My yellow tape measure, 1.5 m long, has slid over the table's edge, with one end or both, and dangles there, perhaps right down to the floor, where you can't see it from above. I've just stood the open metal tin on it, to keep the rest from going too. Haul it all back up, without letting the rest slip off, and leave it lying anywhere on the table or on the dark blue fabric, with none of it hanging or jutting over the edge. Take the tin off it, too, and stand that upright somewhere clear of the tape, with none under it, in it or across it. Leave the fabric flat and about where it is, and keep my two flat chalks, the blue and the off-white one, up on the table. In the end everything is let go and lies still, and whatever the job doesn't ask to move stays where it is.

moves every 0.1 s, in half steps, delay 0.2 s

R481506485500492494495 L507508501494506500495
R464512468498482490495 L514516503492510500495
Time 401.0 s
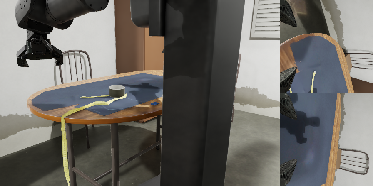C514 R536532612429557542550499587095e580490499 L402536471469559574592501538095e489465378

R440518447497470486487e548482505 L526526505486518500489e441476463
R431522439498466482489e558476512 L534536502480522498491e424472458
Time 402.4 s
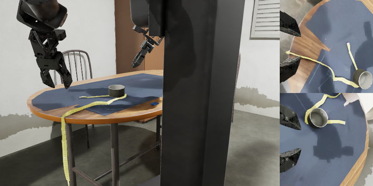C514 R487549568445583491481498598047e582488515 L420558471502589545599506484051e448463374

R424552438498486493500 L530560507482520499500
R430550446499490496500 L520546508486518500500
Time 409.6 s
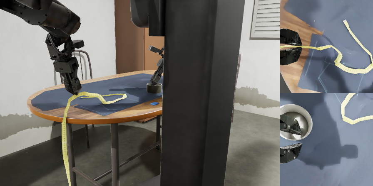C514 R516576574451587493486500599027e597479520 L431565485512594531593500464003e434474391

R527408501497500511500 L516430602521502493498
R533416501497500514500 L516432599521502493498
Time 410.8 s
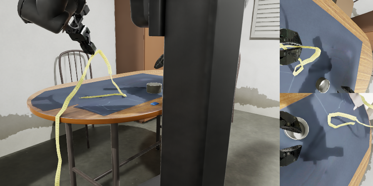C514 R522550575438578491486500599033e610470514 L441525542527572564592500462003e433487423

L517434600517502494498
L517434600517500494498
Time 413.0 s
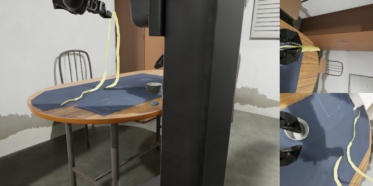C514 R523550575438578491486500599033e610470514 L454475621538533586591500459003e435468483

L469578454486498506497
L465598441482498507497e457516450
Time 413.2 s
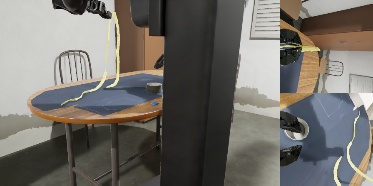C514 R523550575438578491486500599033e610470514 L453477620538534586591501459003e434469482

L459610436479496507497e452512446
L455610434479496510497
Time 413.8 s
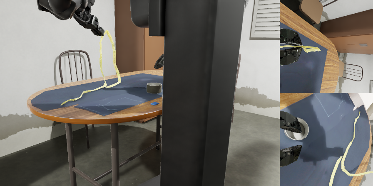C514 R523550575438578491486500599033e610470514 L442505602532553579593501462003e425473469

L462612438486492506497
L465612438493490502497
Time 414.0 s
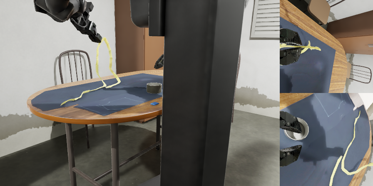C514 R523550575438578491486500599033e610470514 L438516597530559575593501463003e424475465

L465618436499486499497
L461618437503482497497
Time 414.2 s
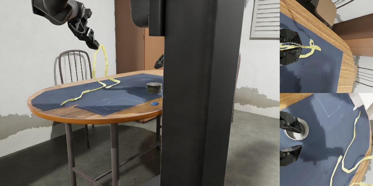C514 R523550575438578491486500599033e610470514 L435526591527562574594501465003e424477461

L463620437504482496498
L465620436504482499497
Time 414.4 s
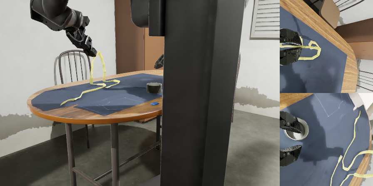C514 R523550575438578491486500599033e610470514 L431536586523561576595502470003e426481454

L465620438504482499498
L468620438504482496498
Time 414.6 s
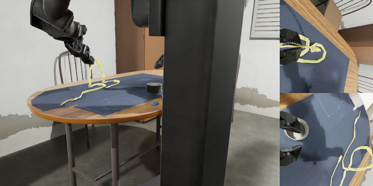C514 R523550575438578491486500599033e610470514 L428547581519558579597502476003e429484449

L471606447503484497498
L476592452501486499498
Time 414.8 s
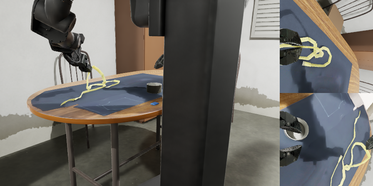C514 R523550575438578491486500599033e610470514 L424558575514556582598502481003e432487445

L484578459499490499497
L492556470500494497497
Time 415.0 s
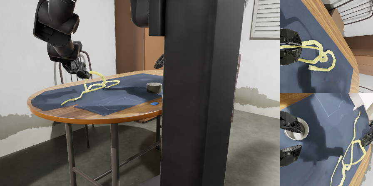C514 R523550575438578491486500599033e610470514 L421566572510553584599502487003e435488445

L493522490
L494508494
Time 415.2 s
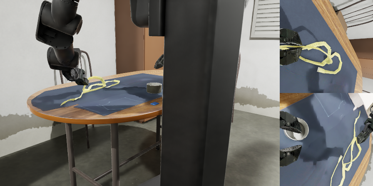C514 R523550575438578491486500599033e610470514 L420574568508554584599501489003e437489445

L496498501
hold
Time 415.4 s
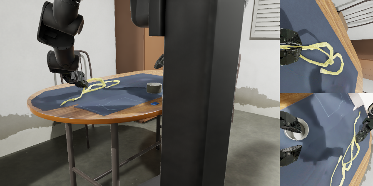C514 R523550575438578491486500599033e610470514 L420576567508554584600500490003e437489446

L499498501500500500537
L499498501500500500537
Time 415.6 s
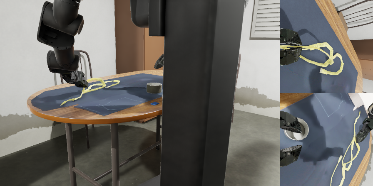C514 R523550575438578491486500599033e610470514 L420576567508554584600500490003e437489446

L498474493500500500531
L498450484500500500513
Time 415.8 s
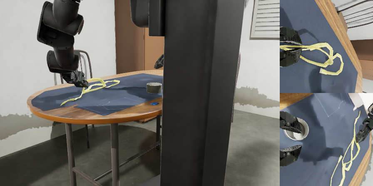C514 R523550575438578491486500599033e610470514 L420576567508554584600500490017e437489446

L495422470506500500500
L499408460511500500500
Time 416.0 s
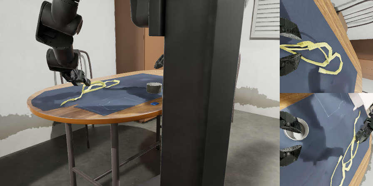C514 R523550575438578491486500599033e610470514 L419572566508554584600500490037e436489443

L498416456517500500500
L501430456518500498500
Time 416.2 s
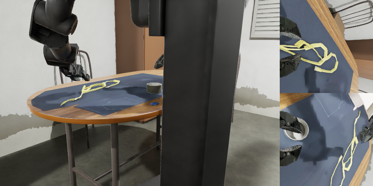C514 R523550575438578491486500599033e610470514 L419563564508551586600501490039e434489435

L499454463514500497500
L498468473510500498500
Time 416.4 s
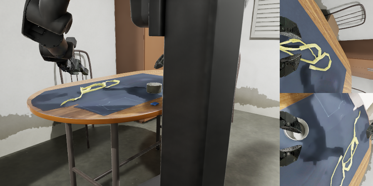C514 R523550575438578491486500599033e610470514 L419555560508545589600501490039e433488426

L501486484
L501496493
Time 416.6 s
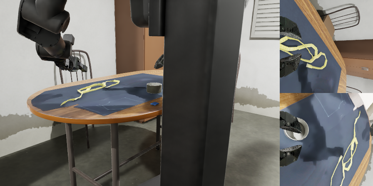C514 R523550575438578491486500599033e610470514 L418550557509541591600501490039e433487422

hold
hold
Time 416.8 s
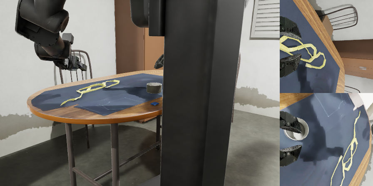C514 R522550575438578491486500599033e610470514 L418549556509540591600501490039e433487420

hold
hold
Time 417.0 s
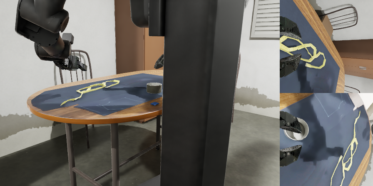C514 R522550575438578491486500599033e610470514 L418549556509540591600501490039e433487420

hold
hold
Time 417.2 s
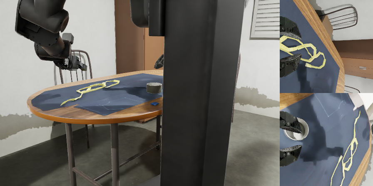C514 R522550575438578491486500599033e610470514 L418549556509540591600501490039e433487420

hold
hold
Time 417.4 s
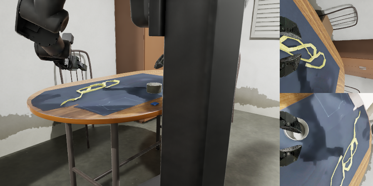C514 R522550575438578491486500599033e610470514 L418549556509540591600501490039e433487420

hold
hold
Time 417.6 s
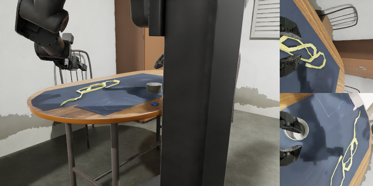C514 R522550575438578491486500599033e610470514 L418549556509540591600501490039e433487420

hold
hold
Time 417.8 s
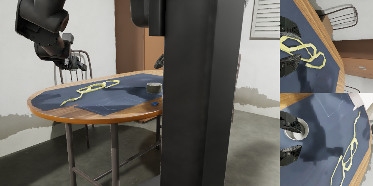C514 R522550575438578491486500599033e610470514 L418549556509540591600501490039e433487420

hold
hold
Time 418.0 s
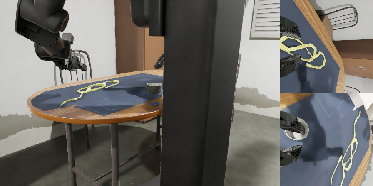C514 R522550575438578491486500599033e610470514 L418549556509540591600501490039e433487420

done
